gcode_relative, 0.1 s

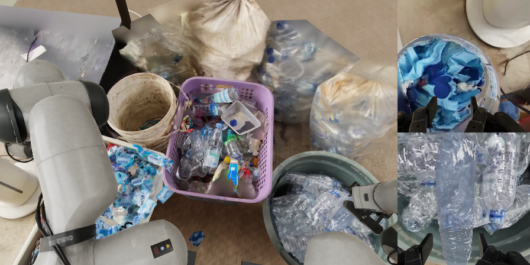R 351 -484 306, 19 -12 -97, 60 80 2, 68. L 380 710 249, 1 2 -100, 32 95 3, 52. Camera 31 40 1287, 44 8 -89, 18 -98 0

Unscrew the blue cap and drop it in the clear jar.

T1 G91 G1 X0.1 Y0.0 Z16.3 A0.0 B0.0 C0.0 S68.2
T2 G91 G1 X-0.2 Y-2.2 Z25.2 A-0.2 B0.1 C0.0 S51.4
